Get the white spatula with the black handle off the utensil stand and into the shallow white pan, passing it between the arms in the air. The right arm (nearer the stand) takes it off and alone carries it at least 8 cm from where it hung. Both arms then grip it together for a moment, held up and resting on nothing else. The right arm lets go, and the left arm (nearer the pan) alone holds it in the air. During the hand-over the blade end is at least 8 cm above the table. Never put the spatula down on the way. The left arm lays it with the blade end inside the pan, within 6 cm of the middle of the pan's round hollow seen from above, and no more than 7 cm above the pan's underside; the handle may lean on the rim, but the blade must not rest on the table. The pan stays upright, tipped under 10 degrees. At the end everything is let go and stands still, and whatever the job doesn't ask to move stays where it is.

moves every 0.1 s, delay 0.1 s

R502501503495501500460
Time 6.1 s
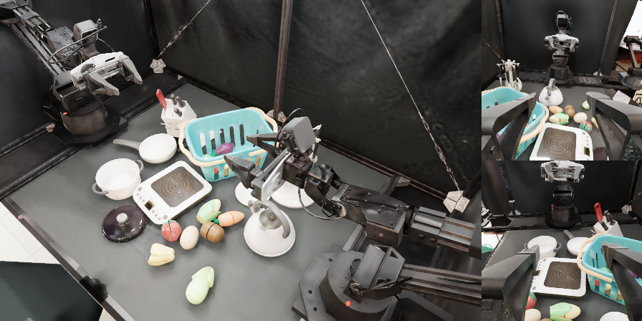C546 R498610366420503560560502580071 L435608415579502439561509579070

R503501506491503499460
R505499510485505499464
R506495513482507499483
R507495514480508499494
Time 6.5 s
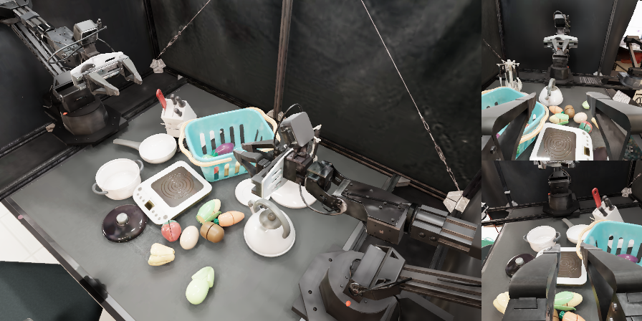C546 R499613368423513562563510577025 L435608415579502439561509579070

R507496514480509499500
R506497513481510498500
R506497513482511496500
R506498514484512494500
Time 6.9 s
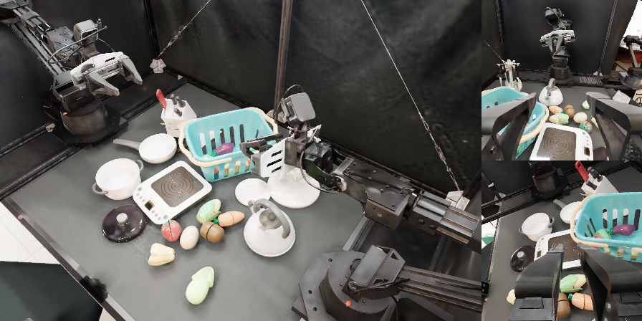C546 R502614373431532564572528563022 L435608415579502439561509579070

R505498513485511494500
R504499512485511494500
R504499511485513495500
R504499511486514495500
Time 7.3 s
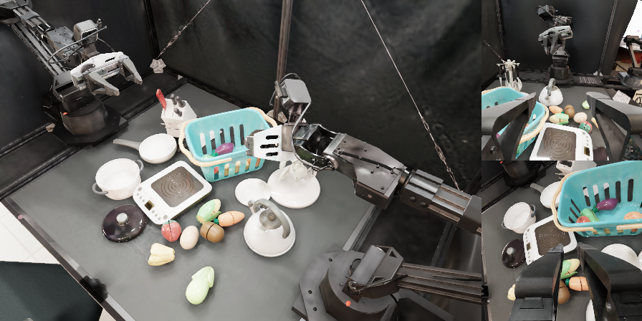C546 R505616377444551565583535544022 L435608415579502439561509579070

R504498511487514494500
R504499511488515493500
R504499511488516493500
R503500510490516493500
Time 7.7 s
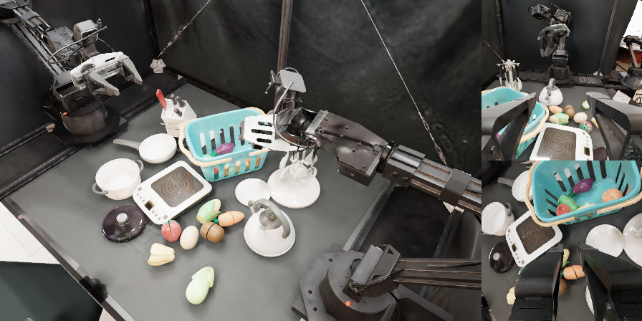C546 R507618380461567563592534520022 L435608415579502439561509579070

R504499511491516493500
R504499510492517492500
R504499510494518492500
R504500510495518491500
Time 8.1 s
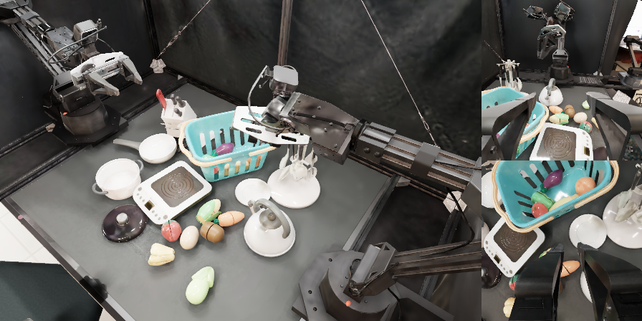C546 R510621384482578559597525495022 L435608415579502439561509579070

R504499510496518491500
R504499510498518491500
R504499510499518490500
R503499509500518490500
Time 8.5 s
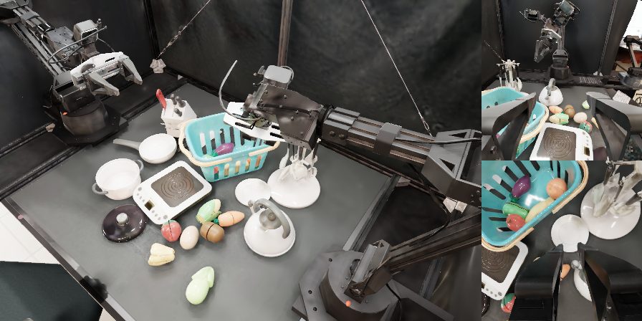C546 R512624387506583555595512471022 L435608415579502439561509579070

R504499509500519490500
R504498509502519490500
R504498509503519489500
R503498508504518489500
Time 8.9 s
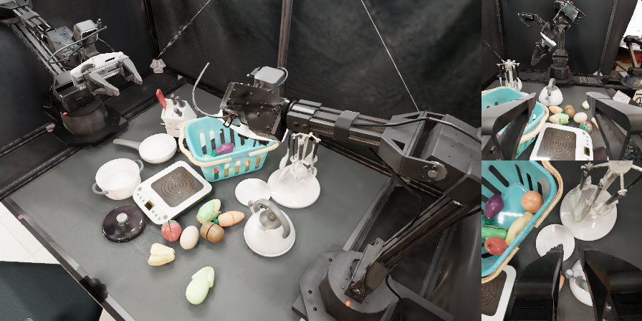C546 R514627390530582549586499449022 L435608415579502439561509579070

R503498508505517489500
R503498508506517488500
R503499508507518488500
R503498507507517488500
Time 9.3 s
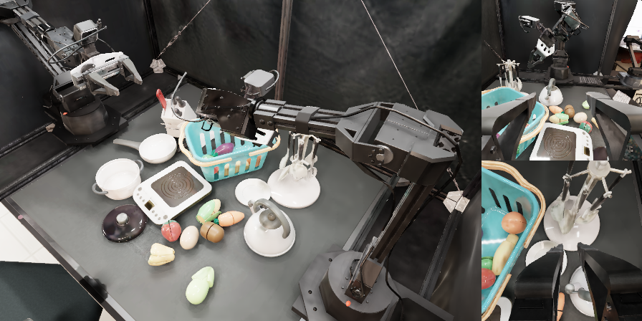C546 R516630392553573542571488431022 L435608415579502439561509579070

R503498507508517488500
R504498507509517488500
R504498507510517488500
R505498508510517488500
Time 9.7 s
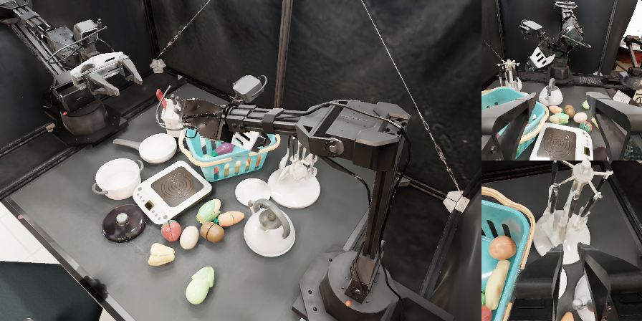C546 R517632394572560534553483417022 L435608415579502439561509579070

R506497508511517487500
R506497507511516487500
R505497507512515487500
R503495505509510492500
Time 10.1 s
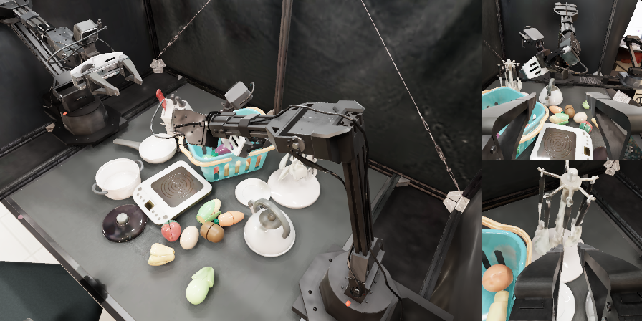C546 R519635396587543524534485407022 L435609415579502439561509579070

R503495504508509493500
R503495504509510493500
R503495504509510493500
R503494505510510492500
